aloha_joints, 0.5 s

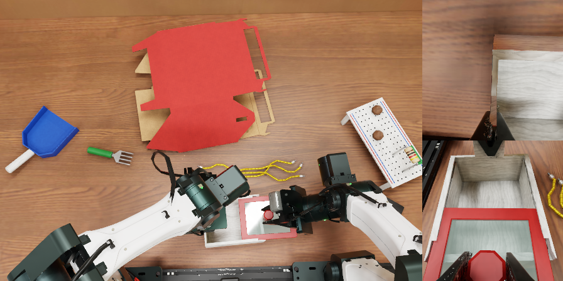R joints 5 75 22 -36 -55 -85, 138 -98 70, -6 82 -57, 100 4 -4, 22. L joints -55 87 49 -52 2 -59, 131 51 67, -3 -3 -100, 6 -100 3, 4. Camera 29 36 910, 33 -1 -94, -3 -100 0
[-0.966, 1.515, 0.859, -0.911, 0.034, -1.025, 0.04, 0.095, 1.300, 0.381, -0.625, -0.965, -1.492, 0.23]

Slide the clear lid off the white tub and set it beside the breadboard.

[-0.968, 1.504, 0.846, -0.923, 0.003, -1.012, 0.00, -0.106, 1.346, 0.511, -0.935, -0.862, -1.843, 0.11]
